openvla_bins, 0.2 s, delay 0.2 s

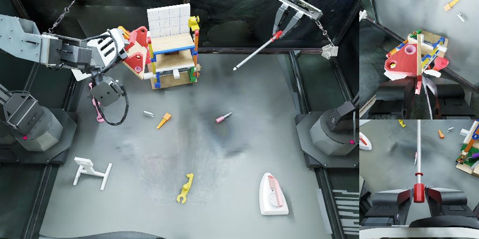R 314 -272 858, -50 79 35, -68 -61 41, 16. L -140 -157 672, 41 -13 90, -80 42 43, 5. Camera 810, -1 -54 -84

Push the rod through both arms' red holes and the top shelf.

130 115 133 127 146 158 0 136 122 130 161 114 160 0
